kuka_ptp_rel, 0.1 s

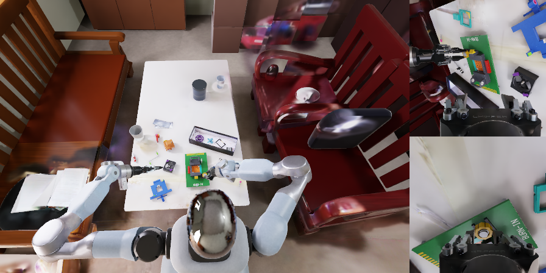R joints 28 53 -93 102 -93 25 -8, 452 -13 42, 25 44 -86, -87 50 1, 33. L joints 131 1 -81 -103 68 -40 -22, 432 268 210, 36 -71 -60, 21 69 -69, 62. Camera -90 32 1383, 53 -3 -85, -3 -100 2

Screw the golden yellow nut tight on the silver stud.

R: PTP_REL {A1 -1.37, A2 0.06, A3 1.39, A4 1.22, A5 3.75, A6 -0.50, A7 -5.64}
R: GRIP(0.0)
L: GRIP(62.5)
